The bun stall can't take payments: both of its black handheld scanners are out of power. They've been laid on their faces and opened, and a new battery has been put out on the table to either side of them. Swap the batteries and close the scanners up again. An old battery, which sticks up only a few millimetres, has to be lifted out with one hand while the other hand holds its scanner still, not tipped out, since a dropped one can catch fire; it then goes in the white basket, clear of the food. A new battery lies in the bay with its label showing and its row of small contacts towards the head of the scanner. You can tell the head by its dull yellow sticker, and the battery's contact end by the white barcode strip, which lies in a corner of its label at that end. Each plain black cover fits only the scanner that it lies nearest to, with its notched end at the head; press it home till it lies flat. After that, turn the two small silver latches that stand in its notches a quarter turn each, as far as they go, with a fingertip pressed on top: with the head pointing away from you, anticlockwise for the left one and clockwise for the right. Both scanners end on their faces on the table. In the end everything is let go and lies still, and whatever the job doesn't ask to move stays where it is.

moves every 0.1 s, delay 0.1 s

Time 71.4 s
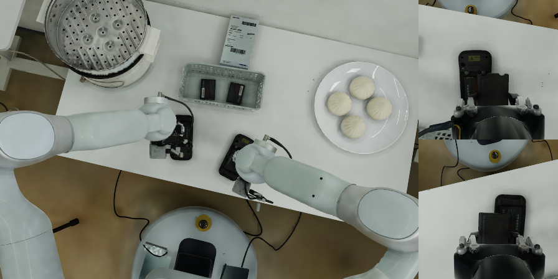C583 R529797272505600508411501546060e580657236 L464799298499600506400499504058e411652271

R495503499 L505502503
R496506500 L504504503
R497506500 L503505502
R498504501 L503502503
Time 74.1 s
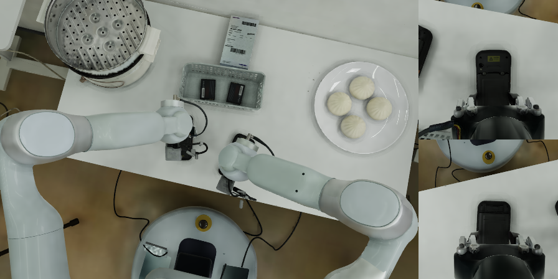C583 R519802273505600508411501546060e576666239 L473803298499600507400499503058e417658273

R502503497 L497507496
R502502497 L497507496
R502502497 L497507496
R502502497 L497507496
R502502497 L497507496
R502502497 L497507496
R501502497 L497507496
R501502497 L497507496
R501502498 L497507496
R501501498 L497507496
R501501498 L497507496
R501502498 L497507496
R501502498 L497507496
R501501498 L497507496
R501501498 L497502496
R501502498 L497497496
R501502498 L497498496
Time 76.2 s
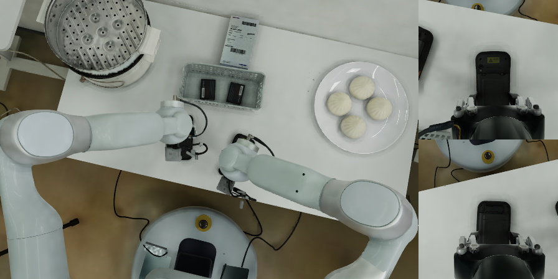C583 R519803273505600509411500546060e576667239 L473803297499600507400499503058e417657273

R501501498 L498505498
R501501498 L498505498
R501502498 L498506498
R501502498 L498507497
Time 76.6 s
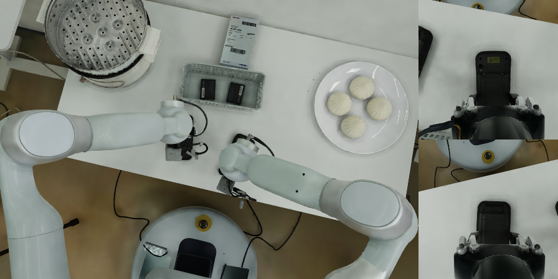C583 R519803273505600509411500546060e576667239 L473804297499600507400499503058e417658273

R501501498 L498505496
R501501498 L498504496
R501502498 L498503497e497505500
R501502498 L498503497e497505500
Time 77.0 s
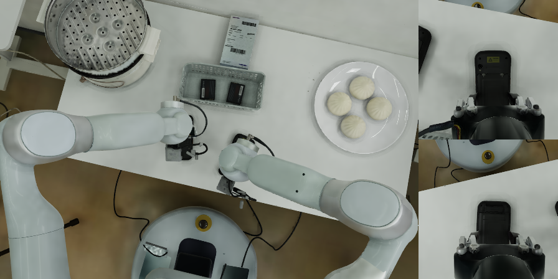C583 R519803273505600509411500546060e576667239 L473805297499600507400499503058e417659273

R501501498 L498502497
R501501498 L498502497
R501502498 L498502497
R501502498 L498502497
R501501498 L498502497
R501501498 L498502497
R501502498 L498502497
R501502498 L498502497
R501501498 L498502497
R501501498 L498502497
R501500498499500500514 L498501497499500501514
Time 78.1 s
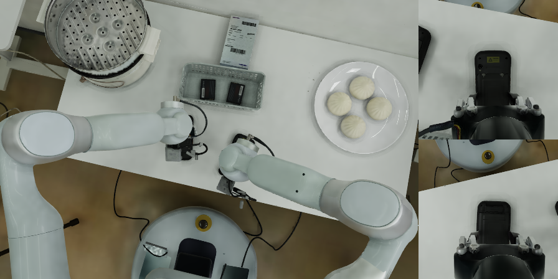C583 R519803273505600509411500546060e576667239 L473805297499600507400499503058e417659273

R501499498499500500513 L498500497499500501514
R501499498499501500510 L499499498500500500512
R499498501 L501497502
R499494505497500502500 L502493504497500500500
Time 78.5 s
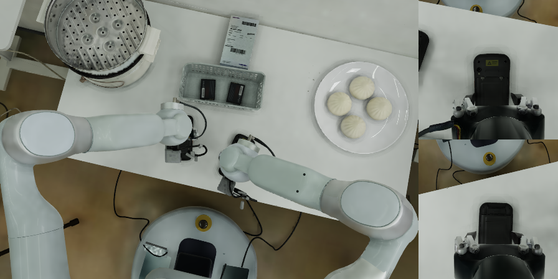C583 R520803272505600507412501547071e576667239 L472805295498600506400498503071e417660273

R499490508494500504500 L503489507493500500500
R500488512497501503500e507501496 L504488512496499499500
R500489511e506501496 L503489512
R497494505500480501491 L502492506501519500491
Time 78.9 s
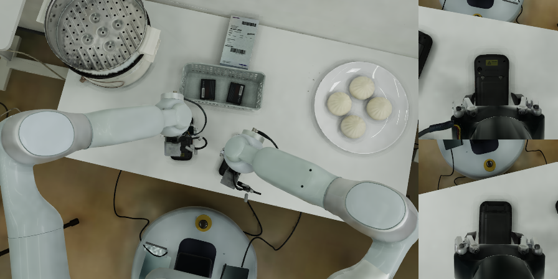C583 R520801273502600501412502547071e578666238 L472804295498600498400498504072e417659273

R497497503500459501491 L503494505501540499491
R499497505501453500482 L502496505501546499482e503495500
R500496505501453499482e497495501 L499496505501545500482e502496500
R500496505501453500482e498496501 L501496505501546500482
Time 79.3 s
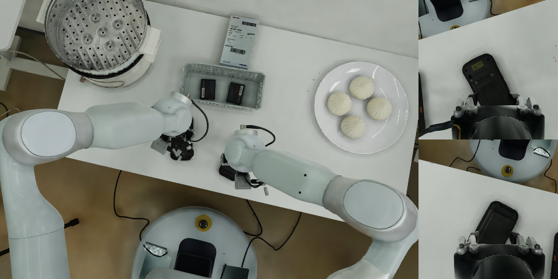C583 R520800273501600501400501493056e576664239 L473803296499600499417499555057e419657273

R497497504501454501482 L502496504501546500482
R501497504501454500482 L501496505501546499482
R499497503501453500482 L501496505501546499482e526480499
R500497503501453499482e472472512 L500496506501546500482e530478498
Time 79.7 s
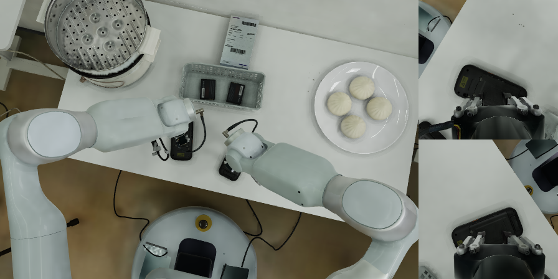C583 R520800274498600502428500431032e574661240 L474803296500600500472500596033e422655273

R501497503500453499482e464467514 L499495507502547501482
R503498505501472498485 L499498507502526500484
R503501506501492498488 L501501506501506500487e496505501
R499503503501499500490 L502502505501500500490e490510502
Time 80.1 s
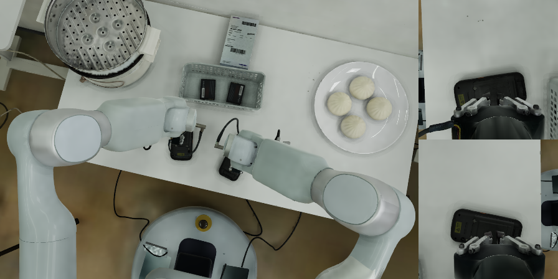C583 R520801274498600501469500405009e566654243 L474803297499600501520499598009e431650273

R497503503501500500494 L505502503500500499495
R499503501 L504501502
R499502500 L503502500
R499502500 L503502500
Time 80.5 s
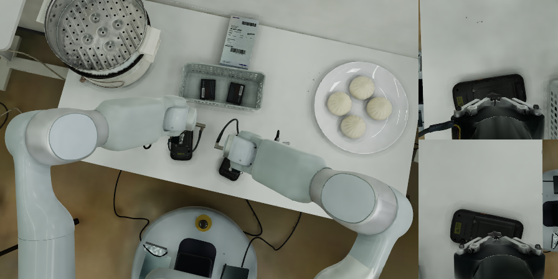C583 R520802274498600501469500405000e566655243 L474804297499600501520500598000e428652273

L503502500e494505501
R499499502 L504500502e494504501
R498497503 L505498503
R503494507 L507494498
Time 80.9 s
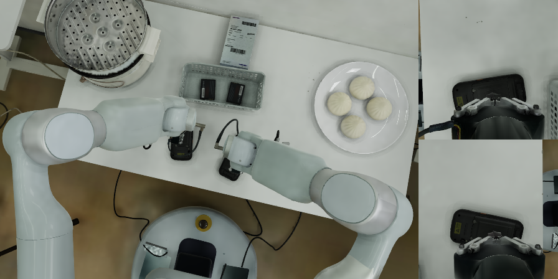C583 R520802274498600501469501405000e566655243 L474804297499600501520500598000e427653273

R507490510e498489499 L509490493
R511492515e499490499 L510491488
R512495516 L510494490
R510497514 L509496491
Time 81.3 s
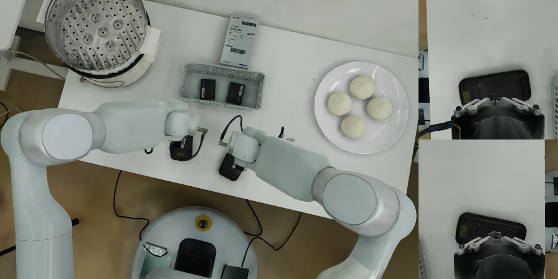C583 R523800276498600500469500405000e566653243 L475803294499600500520500598000e427652273

R508497512 L508496493
R505497510 L507496497
R504499509 L507497498
R504500509 L507498499
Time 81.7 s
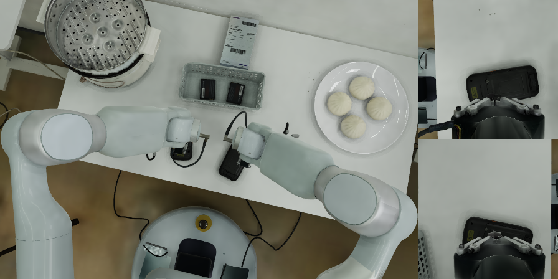C583 R527800279498600501469500405000e566652243 L477803289499600500520500598000e427652273

R505501508 L507500497
R505501507 L506501496
R503500506 L505500498
R500499505 L505498501
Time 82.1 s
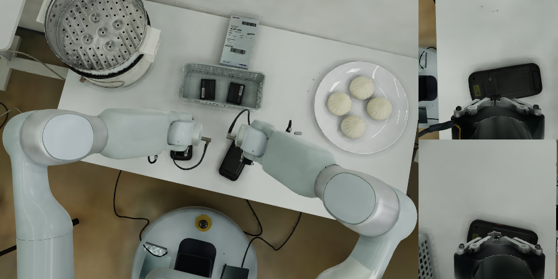C583 R529801281499600501469500405000e566653243 L478803288499600501520500598000e427653273

R498498504 L505497503
R498498504 L505497503
R498498504 L503498503
R498498504 L501498502
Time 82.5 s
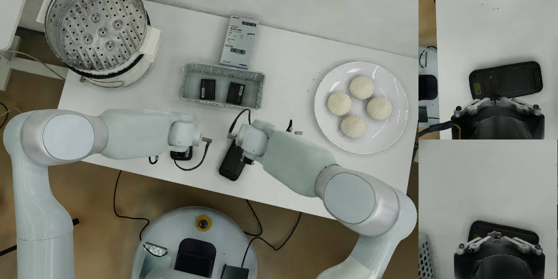C583 R529801281499600501469500405000e566653243 L478803287499600501520500598000e427653273

R498498503 L501498502
R498498502
R499499502
hold
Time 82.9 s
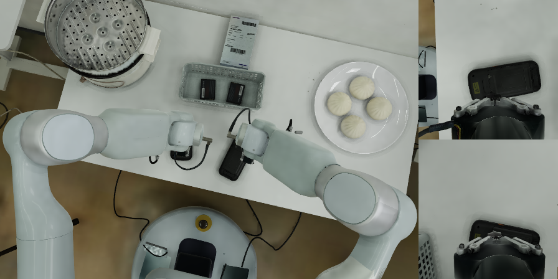C583 R529801282498600501469501405000e566653243 L479803288500600501520499598000e427652273

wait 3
R499501500 L499501500
R499502500 L499502500
R499503500 L499503499
R500503500 L499504499
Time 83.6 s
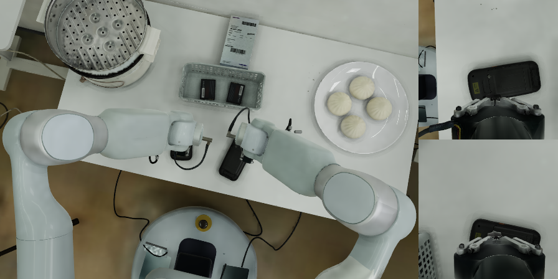C583 R528801282498600501469501405000e566653243 L479803288500600501520499598000e427652273

R501504498 L498505498
R501505495 L497506497
R501504495500508500500 L497505497500491500500
R501504496499516500500e513511496 L497503497500483500500
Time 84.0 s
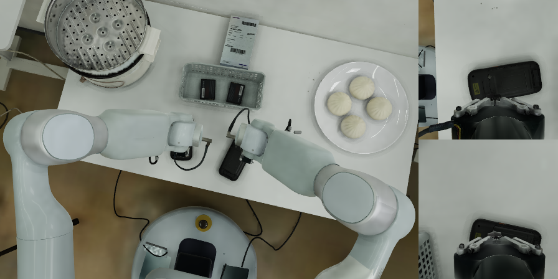C583 R528802282498600502467501405000e567654243 L478804288500600502518498598000e426653273

R501504496499520500500 L498503497500481500500
R501504496499521501500 L501502497499481500500e500502500
R501504496500520501500 L501502497499481500500e505498500
R501504496500520500500e500500500 L499502500501481500500
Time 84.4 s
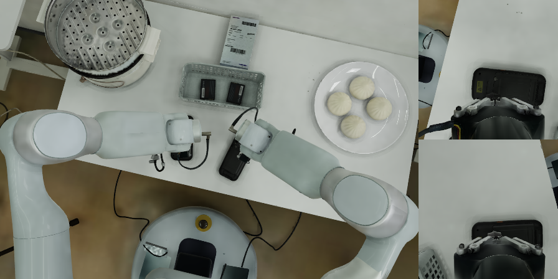C583 R529802282499600502443501418000e571658241 L478804287500600501490499599000e423656274

R501504496499520500500e495497502 L498501500501481500500
R501504496499518500500 L499502497499481500500e503499500
R501504496499519500500 L500502497499481500500e508496500
R501504496499520500500e499501500 L497501502500481501500
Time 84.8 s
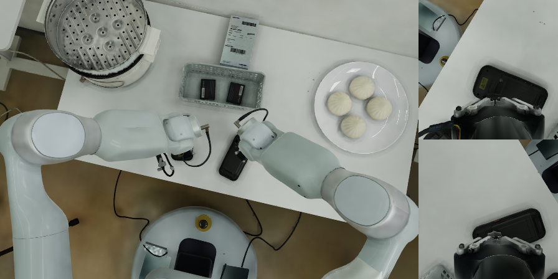C583 R529802281499600502422501438000e572658241 L478804287500600501462499592000e422656274

R501504496500520500500e498499501 L497501501500481501500
R501504496500519500500 L499502501500481500500
R501504496499519500500 L500502500500481500500
R501504496499520500500 L500502499500480500500e501501500
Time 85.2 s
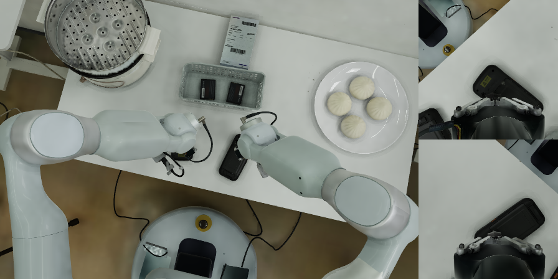C583 R529802281500600503407501462000e572658241 L477804287499600500437499578000e422656274

R501504496499520500500 L500502499500480500500e500502500
R501504496500520500500 L498502500501481501500
R501504496500520500500 L499502499500481501500
R501504496499520500500 L500502498500481500500
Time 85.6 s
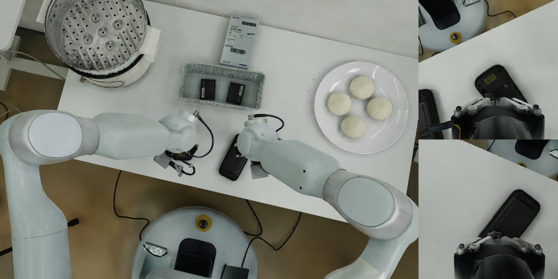C583 R529802281501600503401501487000e573659240 L477804287499600501419499559000e421657274

R501504496499520500500e511513495 L500502499500481500500
R500504497499520501500e513515494 L499502498500481500500e488511500
R500504496500520501500 L500502498500481500500e487513500
R501504497500520500500 L500502497499480500500
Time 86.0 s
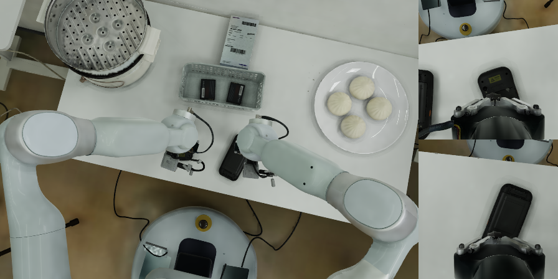C583 R529802281501600502402501519000e576663239 L476804287498600501405498531000e418659274

R501504496499520500500 L500502497499481500500
R501504496499520501500 L500501499500481500500
R501504495499520501500e510514494 L500502499500480500500
R502504494499520500500e510514494 L500502498500480500500
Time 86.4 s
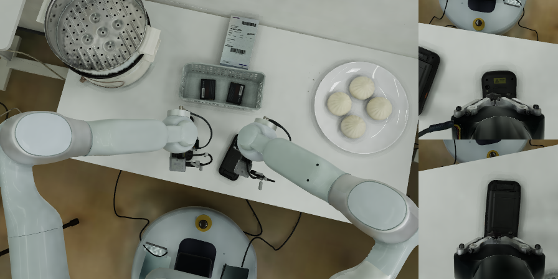C583 R528802281502600503410500543000e578665238 L476804286499600500400499506000e415662273

R500501495498512500500 L501499500499489500500
R499497497498503500500 L502496501
R497494500500505502500 L499494503500495498500
R494492503502509504500 L495492503501491496500
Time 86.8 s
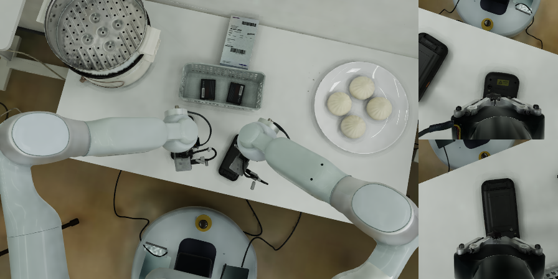C583 R528801281502600502419501559000e581668236 L477803286499600499401499488000e412664273

R492495503502512505500 L490495501501488495500e469504493
R490498503502513506500 L489498499500487494500e467507491
R493501501501508504500 L492501497499492496500
R495501499501507503500 L493502497499493497500
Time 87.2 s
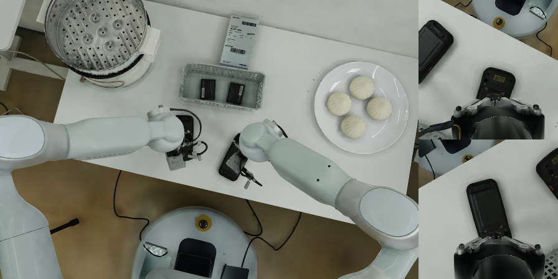C583 R525800283496600505429493571000e583669235 L473801287506600500404506472000e402664270

R494501501501509504500 L494501498500492496500
R493501500501509505500 L491502498500491496500
R497501499500505503500 L495502497499495498500
R496502499500506503500 L496503497499495497500
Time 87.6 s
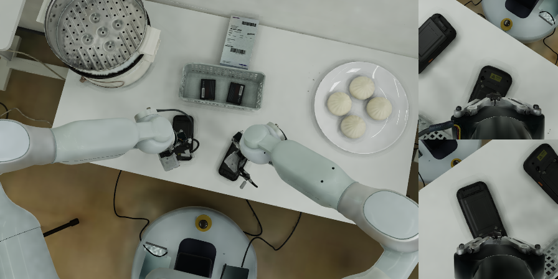C583 R522800284492599508438489578000e585671233 L471801287511599501408511462000e396665268

R495503501500508504500 L495503499499493496500
R495504500500509504500 L491505498499491496500
R498503499500506503500 L495503498499494498500
R499501498497524503500e509518490 L498503497496481499500
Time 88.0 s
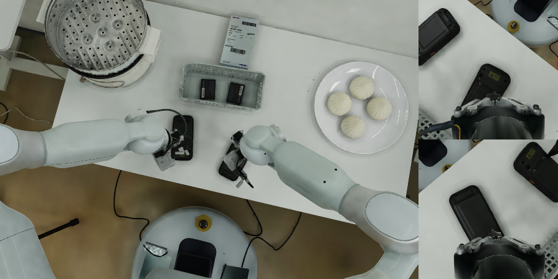C583 R520800285488599510446485583000e587674231 L469802287516599502413515454000e391667266

R500501498493544504500 L500501499494466499500
R497502495492550507500 L499502498493460499500
R498502497492551507500 L501502498493459499500e484527490
R500502497492551506500 L501502498492460499500e485529489
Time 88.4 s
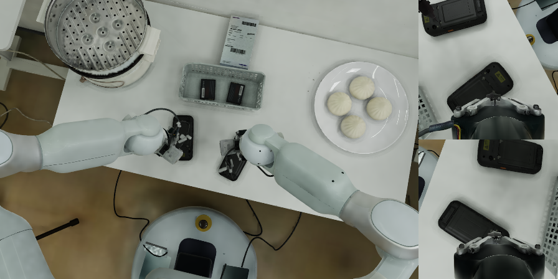C583 R519800285487599509503491600000e589680229 L469802286516599502445511417000e387672264

R505500500491553503500 L502502497492460498500
R509499502494538500500e478458522 L501502500493459498500
R513500502496525498500e482467516 L498502501494460500500
R512500501499510497500e489480509 L493501504497475502500e518472511
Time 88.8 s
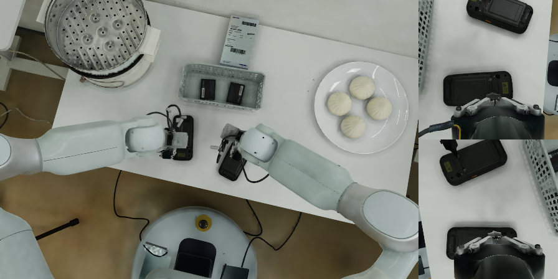C583 R516800285484598508547501588000e585672233 L472802284520598500492501400000e385676262

R506500501 L492501504499489502500e509485505
L495501502
L498501500
hold
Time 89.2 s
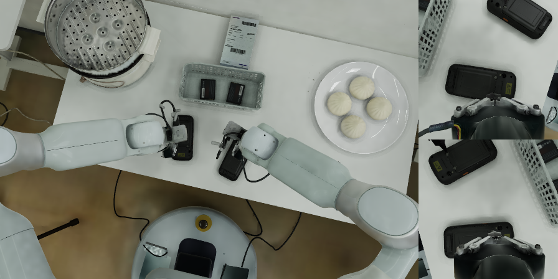C583 R519800285487599508554500584000e582667235 L470802285519598501514498401000e390669265

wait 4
R499502500 L500502500
R499504499 L501504500
R499505499e489490508 L501505500e513490506
R500505499e485486510 L500506499e517486508
R504503500 L496504501
R504505498 L495503500
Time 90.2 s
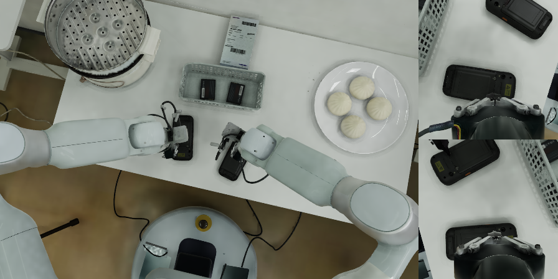C583 R518802284486599508554501584000e579664237 L471804285519598501514498401000e394666267

R504505498e493494504 L496503499e507493503
R504504498e493494504 L496503499e507493503
R504504498 L496503499
R504504498 L496503499
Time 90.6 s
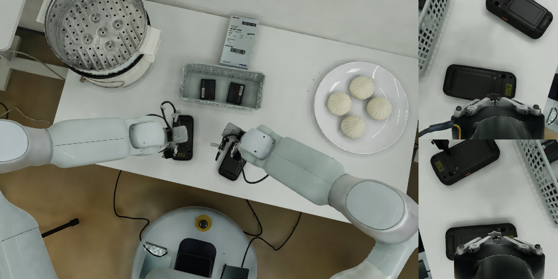C583 R518802284486599508554501584000e577662239 L471804285519598501514498401000e396663268

R504504498 L496503499
R504504498 L496502499
R504504498 L496502499
R504504498 L496503499
R504504498 L496503499
R504504498 L496502499
R504504498 L496502499
R504504498 L496502499
R504504498 L496502499
R504501500 L497500500
R504499501 L497497502
R504499501e489488505 L497498502e513485504
R503500501e486486507 L500498501e518482505
R502501502 L500500502
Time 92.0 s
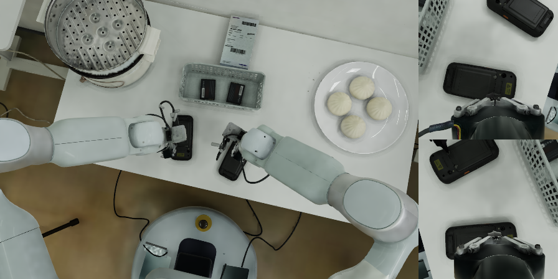C583 R519802284486599508555501584000e576660239 L470804285519598501515498401000e397661268

R502502501 L500501502
R502503499 L500503500e514491504
R502504498e493496503 L499504499e517489504
R500500500 L500500500
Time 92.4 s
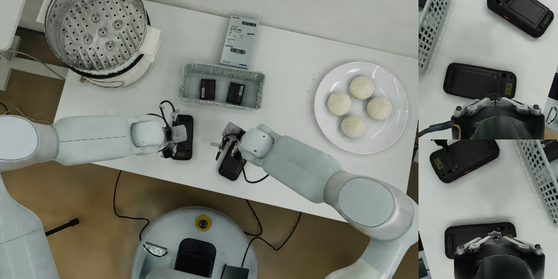C583 R519802285486599508554501584000e573658240 L470804286519598501515498401000e402657270

R500500500500500500500 L500500500500500500500
R498497503 L507500499
R499497503 L507498501
R499498503 L506497502
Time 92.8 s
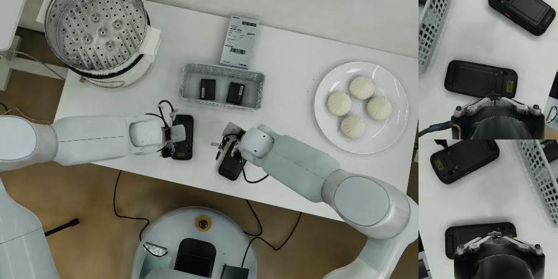C583 R519801285486599508554501584000e571656241 L469804286518598501515498401000e401657269

L504498501e505495501
L504498500e505495501
L503497501
L502499500
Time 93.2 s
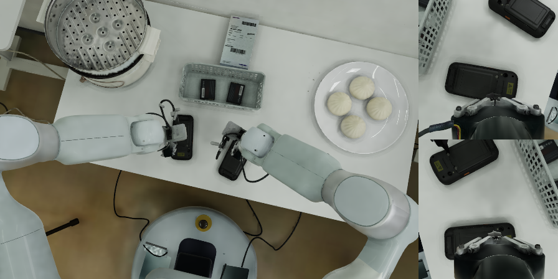C583 R518801285486599508554501584000e571656241 L470804286518598501515498401000e403657270

L502499500
hold
hold
hold
hold
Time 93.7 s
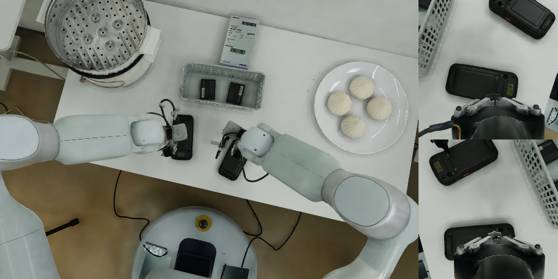C583 R518801285486599508554501584000e571656241 L471803286519598501515498401000e403656270

hold
R500498500 L500498500
R500496500 L500496500
R501496501 L502496500e511488502
R502498502 L504497500500501500500e516487503
R502500501e493495503 L502498502
R502500502e492494503 L499500501
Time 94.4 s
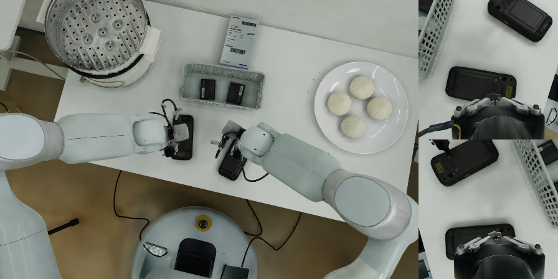C583 R518800285486599508555501584000e571656241 L472802286519598501514498401000e406653270

R502500501
R502500501 Le512492501
L500501501e514491502
L498501502
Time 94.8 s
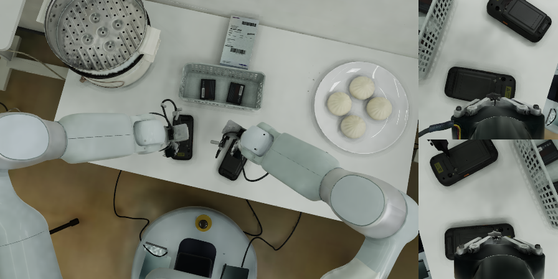C583 R518800286486599508554501584000e569654242 L472802286519598501514498401000e408652271

hold
hold
hold
Le509495501
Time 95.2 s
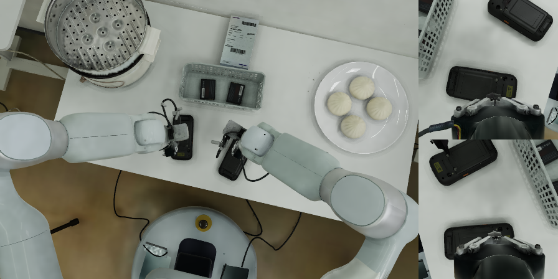C583 R519800286486599508554501584000e569654242 L472802286519598501514498401000e410651271

Le508495501
L499499502
hold
hold
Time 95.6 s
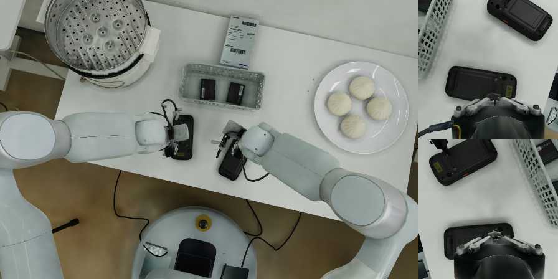C583 R519800286486599508554501584000e569654242 L472802286519598501514498401000e411650271

hold
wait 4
R500502499499500499500 L497502499
R500503498 L495503499
R499503498 L495503499
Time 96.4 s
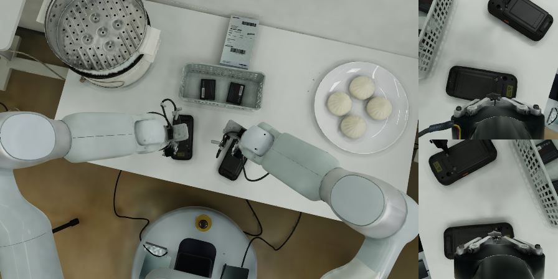C583 R519801286487599508555501584000e569654242 L471802286519598501514499401000e412650271

R499503498 L497503498
R500503498 L499504498e507499501
R500504499 L499505498e508499502
R499504500 L499504499
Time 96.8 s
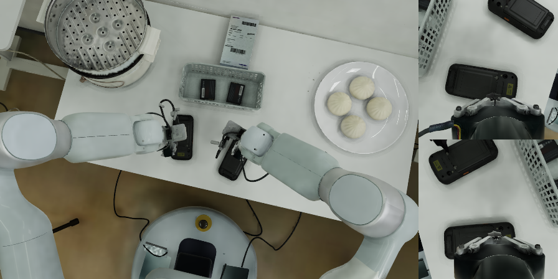C583 R519801285487599507555501584000e569655242 L470803286519598501514498401000e412650271

R500504498 L498503499
R500504497 L497504497
R500504497 L497504496
R500504497 L497503496
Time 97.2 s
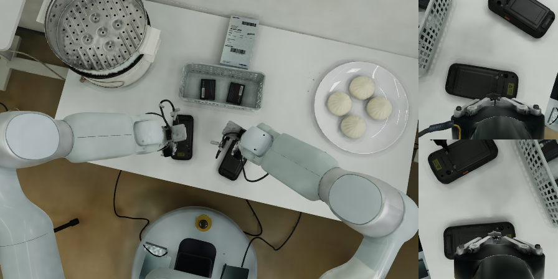C583 R519802285487599508555501584000e569655242 L470804286519598502514499401000e413650271

R500504497 L497503496
R500504497 L497503496
R500504497 L497503496
R500504497 L497503496
R500504497 L497503496
R500504497 L498503497
R500504497 L498503497
R500504497 L497503497
R500504497 L497503496
R500504497 L498503496
R500504497 L498503497
R500504497500492500500 L498503497
R499504496500485500500 L497503497
R499504496499482499500 L497503496
R499504497499481499500 L498503496
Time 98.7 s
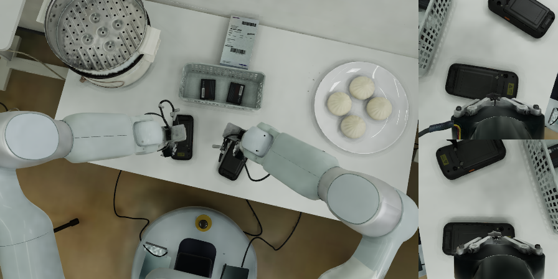C583 R519802285486599507546500589000e568654242 L470804286520598502514499401000e413650271

R499504497499481499500e500506501 L498503497
R499504496499481500500e505509499 L498503497
R499504496499483500500 L497503497
R499504496499482498500 L497503496
